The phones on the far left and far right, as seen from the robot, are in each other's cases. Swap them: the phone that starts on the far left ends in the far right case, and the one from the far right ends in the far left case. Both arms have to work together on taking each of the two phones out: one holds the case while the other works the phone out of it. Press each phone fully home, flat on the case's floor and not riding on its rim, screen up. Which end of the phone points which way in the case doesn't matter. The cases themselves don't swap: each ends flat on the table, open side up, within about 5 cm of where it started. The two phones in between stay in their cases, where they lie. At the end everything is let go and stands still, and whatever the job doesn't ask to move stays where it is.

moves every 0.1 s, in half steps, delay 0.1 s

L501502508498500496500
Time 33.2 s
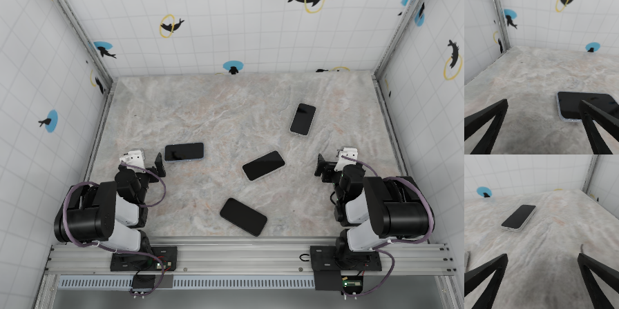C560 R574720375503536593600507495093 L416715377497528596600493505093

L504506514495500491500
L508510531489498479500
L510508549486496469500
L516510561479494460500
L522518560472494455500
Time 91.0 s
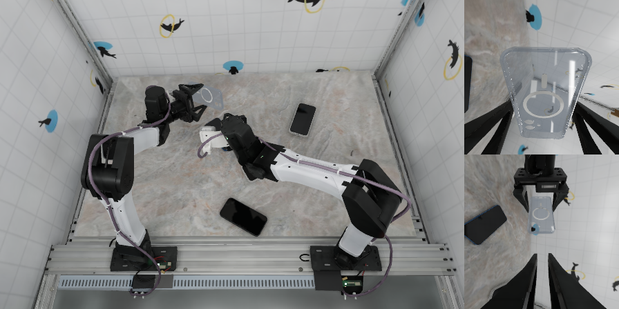C560 R487678386469534589495406534027 L468690422570522568494407536075

R531524536481520523540 L493536511496500535490
R540534547475526529540 L492540513498502547490
R545542551472530534528 L490544513496502553490
R544540549470532538511 L485554506493506557490
R544534547471534542500 L487562496491510560490
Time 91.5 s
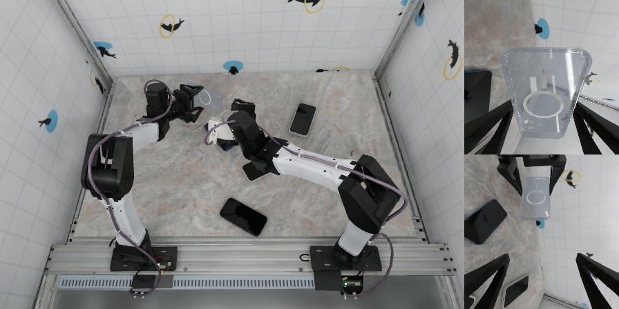C560 R494683393477538589513410542091 L465696423564536568512408537075

R544532545473534542500 L488564487487514560490
R546534545473536542500 L487566479485518560490
R548536542473536542500 L485564474485522560490
R549536540473538542500 L484560468483524561490
R551536538475538541500 L483556462483526559490
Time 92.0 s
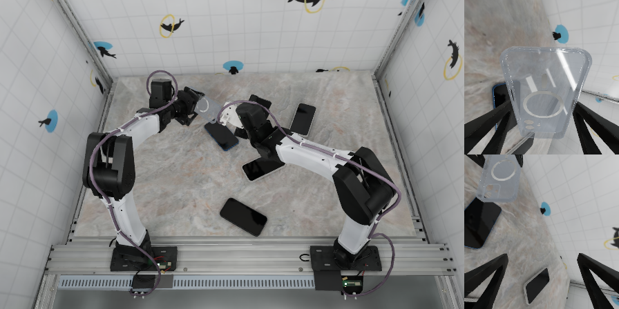C560 R504690402486546588543423547093 L462704421553558562544419539075

R551536536475538541500 L483550458481530557490
R553538534477540539500 L480546452481532555490
R554538532477540539500 L477544448478534553490
R554536530479542539500 L477540442476536551490
R556536527479542539500 L476536438476538551490
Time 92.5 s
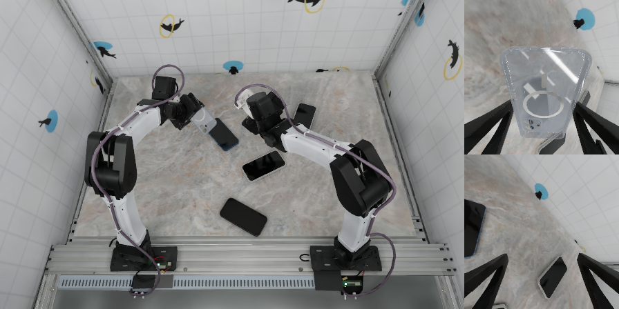C560 R514696409495554584570442542093 L458709415540577550572440535075

R558536525479544539500 L474536435474540550490
R557538523479544539500 L473538433474540548490
R559538521481544539500 L471546431471542546490
R559538519481544539500 L471552429469544544490
R561538517482544536500 L471556429469544542490
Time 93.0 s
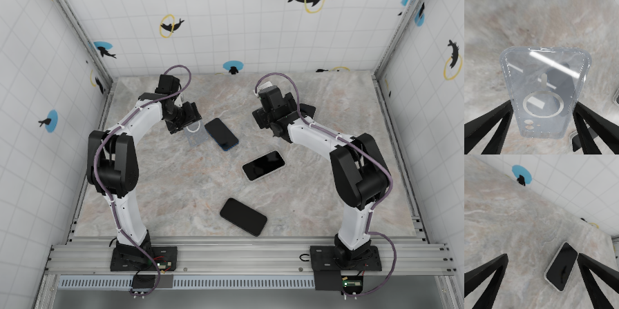C560 R526702414503562578590464525093 L453714407527590534591464522075

R559536517482546536500 L471554429469546540490
R560536515482546536500 L471550427468546538490
R560536513482548536500 L469544427466548536490
R562536508484548534500 L469540427466548534490
R561538506484548534500 L469536427466548532490
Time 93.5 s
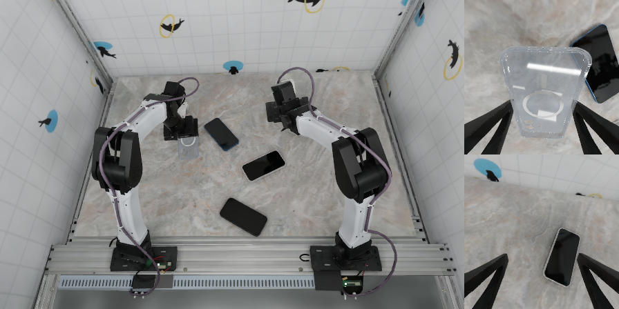C560 R537707419509569572599486500093 L448723397514598516599486501075

R561540503484548532500 L472536433465542529490
R559540501484546530500 L476536438467536524490
R540530499487534522500 L482528450470524518490
R530532496486528516500 L487524457473516513490
R522534495485522512500 L491520463477512511490
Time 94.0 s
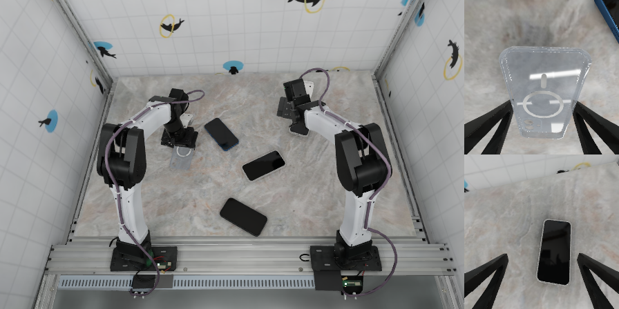C560 R548713420515574565597503475093 L444730390503600503599497483075

R522538495485520510500 L492520465479508509490
R521532493487516508500 L494516467479506509490
R517528492488512503500 L494514467481506508490
R513526492488508501500 L496512466481506506490
R511530491488506499500 L496512466481506506490
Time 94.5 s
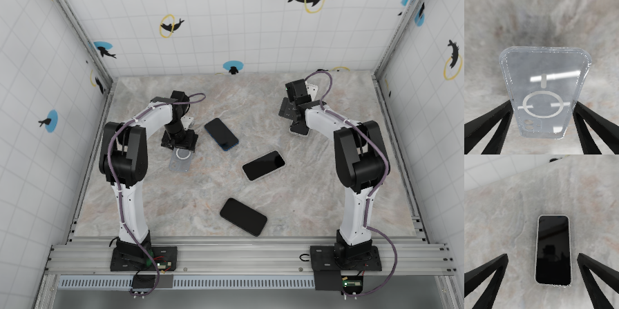C560 R550717420515577562594507468093 L444732389502600500598498481075

R511534491486506498500 L494514467481506506490
R513532490486506498500 L494516467479504507490
R513528492488506498500 L494516467479504507490
R511524493488506498500 L494516465479504507490
R511518493490506499500 L494516465481504506490
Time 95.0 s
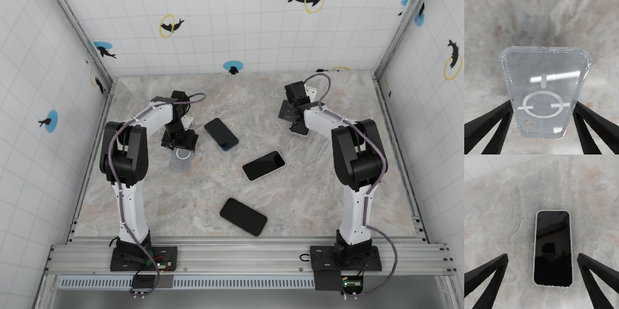C560 R550721420516579560594506467093 L444732389502600499598498481075

R511516493490506499500 L494516467481504506490
R511512493490506499500 L494516465481504506490
R511512493490504499500 L494516465481504506490
R511512495490504497500 L494516465481504506490
R511512495492504497500 L494516465481504506490
R511510495492504497500 L494516465481504506490
R511510495492504497500 L494516467481504506490
